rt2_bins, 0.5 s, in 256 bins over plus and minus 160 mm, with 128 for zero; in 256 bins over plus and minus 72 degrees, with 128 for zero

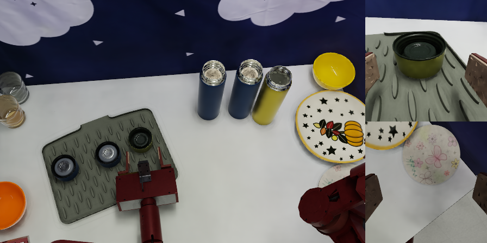R 364 -423 233, 4 -5 -100, -56 -83 2, 74. L 403 100 42, 92 23 -31, 25 -97 0, 74. Camera 80 -32 962, 42 4 -91, 9 -100 0

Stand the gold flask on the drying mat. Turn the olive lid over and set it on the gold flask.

0 172 133 95 121 118 173 0 128 128 128 128 128 128 0
